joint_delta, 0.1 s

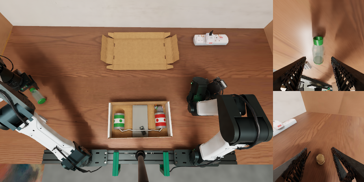R joints 1 107 27 42 53 33, 340 -385 62, 48 -80 -36, -86 -51 -2, 62. L joints 43 136 116 -79 1 0, 307 548 64, -11 -9 -99, 70 -71 -1, 68. Camera 65 30 790, 32 -1 -95, 0 -100 1

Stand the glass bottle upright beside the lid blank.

R500527503512500501499 L497515485509500502500
